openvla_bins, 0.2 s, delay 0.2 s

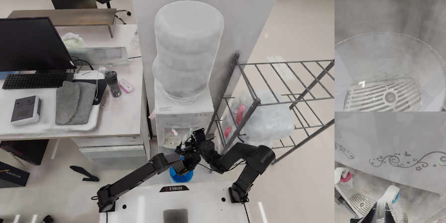R 141 131 997, -35 -50 80, 93 -32 20, 9. L 136 204 1164, 7 -62 79, 100 8 -3, 84. Camera 947, 0 -56 -83

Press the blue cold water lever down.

130 131 130 124 131 125 24 128 128 128 128 128 128 244
